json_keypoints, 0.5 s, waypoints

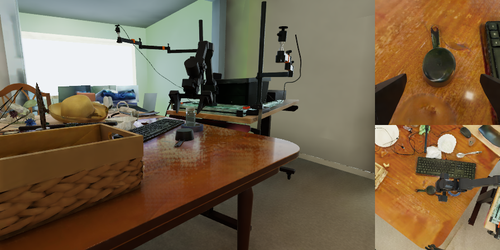R 512 205 109, 61 21 -77, 34 -94 1, 86. Camera 1253 781 229, -78 -60 -19, -61 79 0
{"arm": {"points": [439.0, 179.7, 201.3, 493.9, 255.0, 109.0, 529.4, 155.1, 109.5]}}

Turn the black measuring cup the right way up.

{"arm": {"points": [475.5, 198.2, 139.4, 536.3, 275.5, 52.6, 571.6, 175.5, 53.0]}}
